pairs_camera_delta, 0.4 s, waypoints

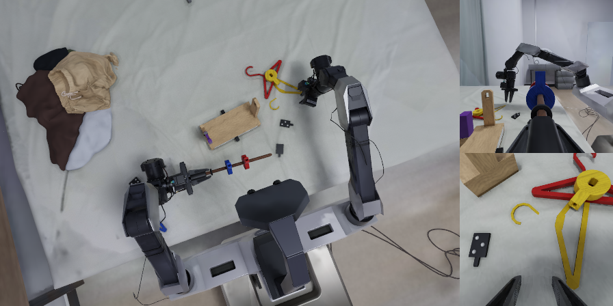R 302 -228 1291, -31 17 94, 20 -95 23, 33. L -82 73 1085, 95 -26 18, 29 94 -15, 20. Camera 1302, 0 -15 -99

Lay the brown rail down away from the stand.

R: position x=-53 y=+80 z=-59 rotation rx=-2.0 ry=-25.3 rz=-8.5 grip=+1 | L: position x=+0 y=+0 z=+0 rotation rx=+0.0 ry=-0.1 rz=+0.0 grip=-20
